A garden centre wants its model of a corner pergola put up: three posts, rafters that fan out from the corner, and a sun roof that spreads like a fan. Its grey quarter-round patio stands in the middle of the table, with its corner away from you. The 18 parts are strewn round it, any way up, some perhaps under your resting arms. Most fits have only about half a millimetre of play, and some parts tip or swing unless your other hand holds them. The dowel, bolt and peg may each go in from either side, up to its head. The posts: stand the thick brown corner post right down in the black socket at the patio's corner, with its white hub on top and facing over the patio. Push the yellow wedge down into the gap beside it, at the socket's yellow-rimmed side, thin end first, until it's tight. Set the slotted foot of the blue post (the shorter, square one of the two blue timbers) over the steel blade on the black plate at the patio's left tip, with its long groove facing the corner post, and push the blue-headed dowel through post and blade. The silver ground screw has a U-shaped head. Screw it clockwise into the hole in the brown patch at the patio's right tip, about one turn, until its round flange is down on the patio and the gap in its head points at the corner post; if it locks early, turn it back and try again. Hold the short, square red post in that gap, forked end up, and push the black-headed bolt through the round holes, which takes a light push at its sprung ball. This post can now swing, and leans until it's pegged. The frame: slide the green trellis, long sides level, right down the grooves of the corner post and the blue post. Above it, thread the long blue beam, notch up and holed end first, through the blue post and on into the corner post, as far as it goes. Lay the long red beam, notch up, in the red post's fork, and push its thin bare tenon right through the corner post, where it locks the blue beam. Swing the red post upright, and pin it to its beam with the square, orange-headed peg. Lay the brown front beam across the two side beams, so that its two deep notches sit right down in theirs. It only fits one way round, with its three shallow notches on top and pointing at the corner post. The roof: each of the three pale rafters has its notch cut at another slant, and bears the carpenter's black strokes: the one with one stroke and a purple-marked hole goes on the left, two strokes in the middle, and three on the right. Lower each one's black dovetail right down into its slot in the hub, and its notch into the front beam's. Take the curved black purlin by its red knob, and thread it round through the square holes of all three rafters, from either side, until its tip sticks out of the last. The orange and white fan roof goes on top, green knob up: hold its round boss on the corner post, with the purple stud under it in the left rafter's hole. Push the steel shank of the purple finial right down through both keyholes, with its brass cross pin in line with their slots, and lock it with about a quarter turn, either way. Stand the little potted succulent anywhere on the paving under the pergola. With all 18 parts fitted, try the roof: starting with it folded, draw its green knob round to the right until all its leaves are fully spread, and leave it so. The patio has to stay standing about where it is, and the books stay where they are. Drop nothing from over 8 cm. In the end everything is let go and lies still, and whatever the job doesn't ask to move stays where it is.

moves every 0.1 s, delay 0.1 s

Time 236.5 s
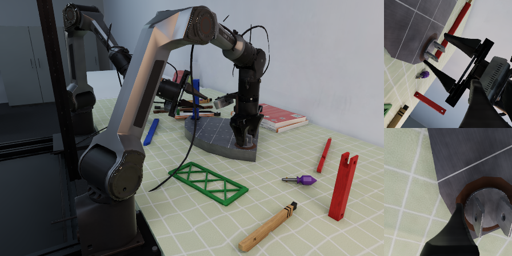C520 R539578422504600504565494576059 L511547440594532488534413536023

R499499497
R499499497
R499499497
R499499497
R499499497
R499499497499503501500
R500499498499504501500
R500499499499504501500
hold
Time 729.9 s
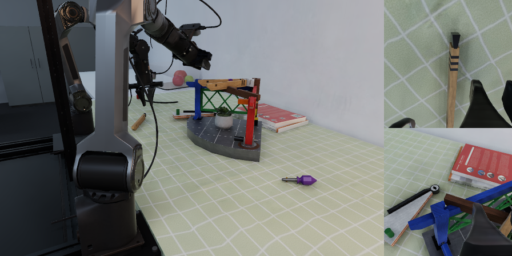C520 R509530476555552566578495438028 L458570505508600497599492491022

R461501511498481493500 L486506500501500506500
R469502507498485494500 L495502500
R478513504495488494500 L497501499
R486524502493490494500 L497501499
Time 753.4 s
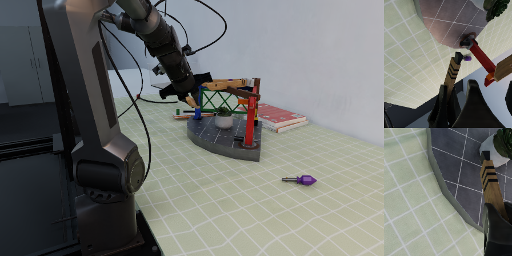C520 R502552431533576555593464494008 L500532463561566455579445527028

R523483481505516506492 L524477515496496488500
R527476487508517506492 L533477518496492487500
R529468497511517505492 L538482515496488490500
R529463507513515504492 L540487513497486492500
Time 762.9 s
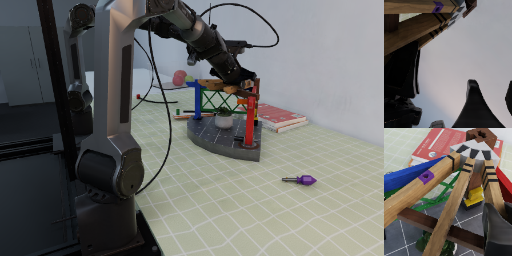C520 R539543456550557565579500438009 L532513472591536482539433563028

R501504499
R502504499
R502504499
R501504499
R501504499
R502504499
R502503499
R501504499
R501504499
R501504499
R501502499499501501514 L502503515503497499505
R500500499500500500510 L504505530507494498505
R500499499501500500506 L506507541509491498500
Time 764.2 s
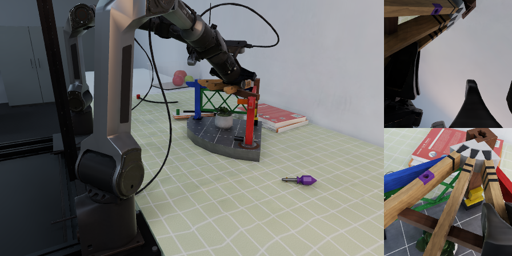C520 R539543456550558565579500438015 L532514473592536483538431561031

R500498499 L505506535507492499500
R500498499 L503506535507492499500
R501497499 L501507538508492499500
R501497499 L501508545510490500500
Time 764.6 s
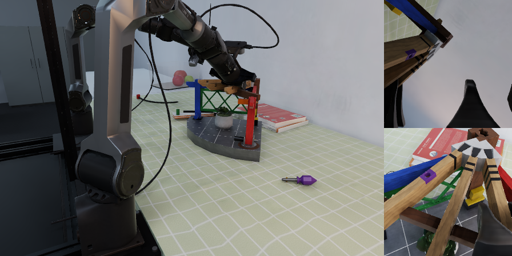C520 R539544456550558565579501439018 L533516484593536494532425558033

R500496498 L500509548511489500500
R499494497 L498509548511489501500
R499493496 L497509548512490501500
R496487492 L495509548511490502500
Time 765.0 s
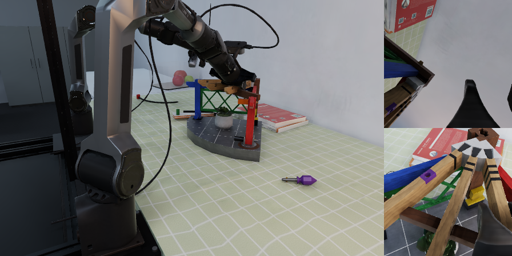C520 R539544456550558565579501439018 L533518496593536507527419553033

R493480488 L493510547512490502500
R492477486 L491511546511490503500
R492478486 L490511546512490504500
R492480487499499499500 L488511546511490504500
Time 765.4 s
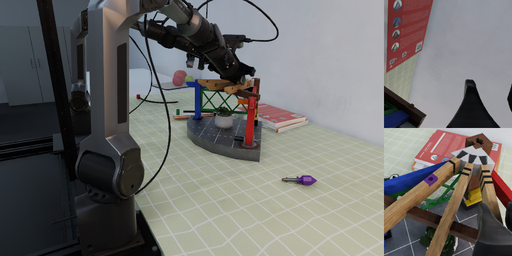C520 R537538454550556566579501439018 L531522512590536523523413544033

R491482488499499498500 L487511546511490504500
R492485493499496494500 L485512545511490505500
R494487497500493490500 L484513544512490506500
R495488500500491487500 L483513544512490507500
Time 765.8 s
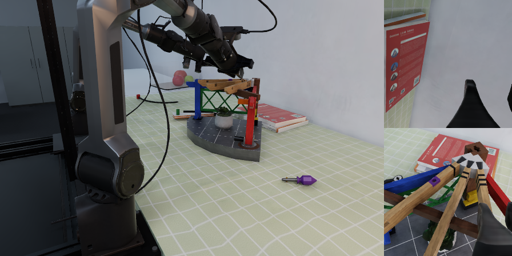C520 R535534452550555567580499441018 L527525526585537537524409535033

R494486502501490486500 L481513543511490508500
R494485502501490485500 L479514543510490508500
R493484503501490485500 L478514542509490508500
R493485503502490485500 L477515540509490509500
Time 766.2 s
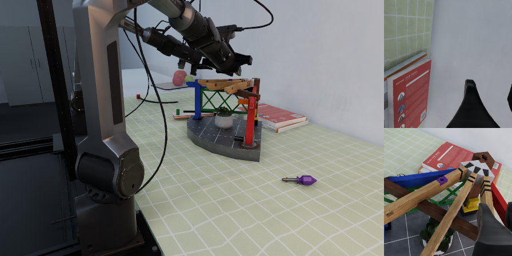C520 R533532452550549572585487450018 L522530539578538550528408525033

R492486502502489485500 L476516539509491510500
R491486502502490486500 L474517538508491510500
R493487501502490486500 L473517537508491510500
R494487500502490485500 L472518536508491511500
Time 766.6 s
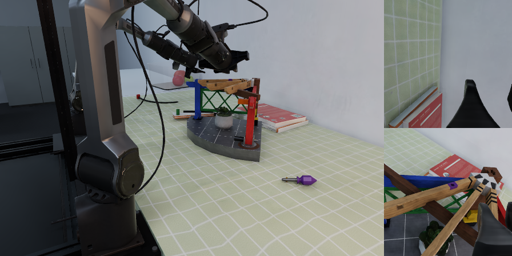C520 R530530454546541578588475461018 L515535551569540561536409519033

R494488499502491485500 L471517535508491511500
R494490499502490485500 L470517533507492512500
R495491498502490486500 L468518532506491512500
R495491498502491487500 L468518531506492512500
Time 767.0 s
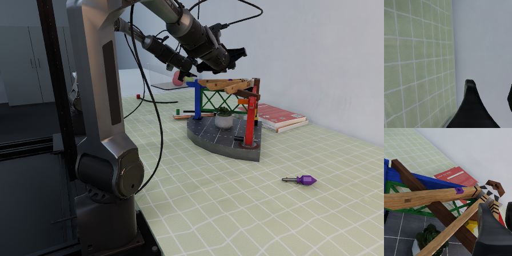C520 R528529455542534584588461472018 L507541561558542570547413514033

R493493497502490487500 L467518530506492512500
R492495497502489486500 L466518529506492513500
R493496496502489487500 L467517527506493513500
R490497496501489487500 L465517525505493514500
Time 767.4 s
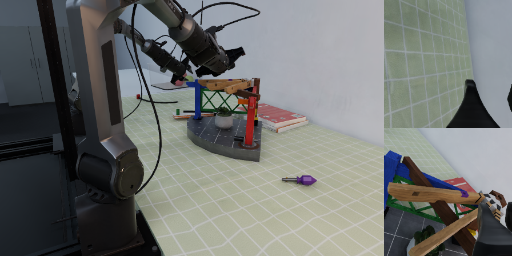C520 R526529454535527589585450482018 L497547570546544577557419513033

R488500495501488488500 L464517524505493514500
R488501495501488488500 L465516523504493514500
R493499496501492492500 L463517522503492514500
R497497497501497495500 L461517521503493515500
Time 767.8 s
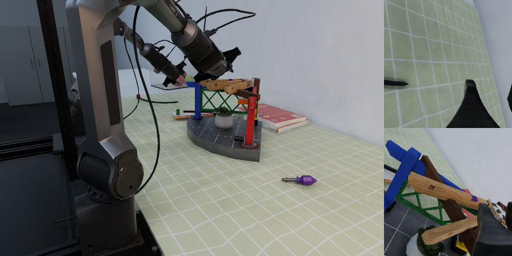C520 R521530453525523594580440493018 L487553578533546582569428512033

R501497498 L462516519503493514500
R503498498 L461516518502493514500
R503497498 L460516517502493515500
R503497498 L462515515502493514500
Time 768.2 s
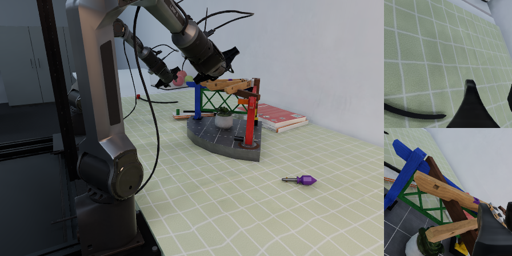C520 R521530453524523594578438495018 L477558583522547585577438515033

R503497498 L459516514501493515500
R503497498 L458516513500493515500
R503497498 L460514512500493514500
R503497498 L459514510499493514500
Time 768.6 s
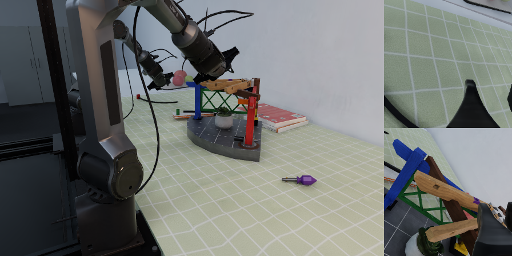C520 R521530453524523594578438495018 L464564588506548587587454519033

R502497498 L457515509499493515500
R502497499 L460514508499494514500
R501497499 L459514506498493515500
R501497499 L460513505498494514500
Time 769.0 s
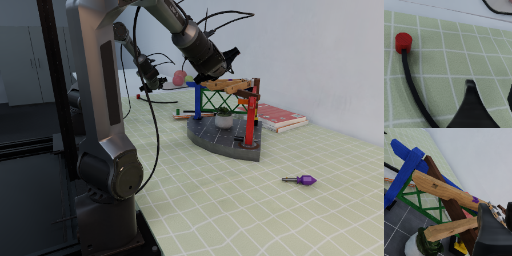C520 R521530453524522594578438494018 L452569591493549587592469524033

R501497499 L462511504498494514500
R501497499 L473508503499495509500
R500497500 L477506502499496507500
R500497500 L479506500498496506500
